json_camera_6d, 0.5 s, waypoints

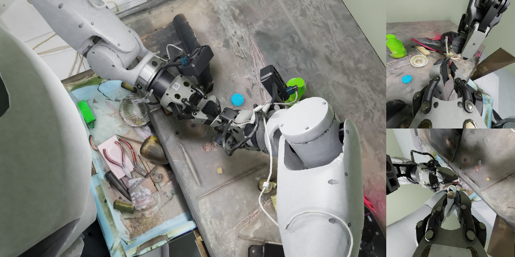R 50 -3 785, -54 -8 84, 61 65 45, 19. L 44 -19 824, 83 56 2, -44 68 -59, 1. Camera 941, 0 -30 -95
{"right": {"position": [0.050, -0.003, 0.785], "rotation": [0.585, -0.752, 0.304, 0.607, 0.655, 0.451], "gripper": 0.019}, "left": {"position": [0.044, -0.019, 0.824], "rotation": [0.344, -0.477, -0.809, -0.440, 0.680, -0.587], "gripper": 0.001}}

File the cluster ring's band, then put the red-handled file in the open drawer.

{"right": {"position": [0.051, -0.003, 0.785], "rotation": [0.586, -0.752, 0.302, 0.608, 0.654, 0.450], "gripper": 0.000}, "left": {"position": [0.029, -0.007, 0.854], "rotation": [0.336, -0.483, -0.809, -0.441, 0.678, -0.588], "gripper": 0.000}}
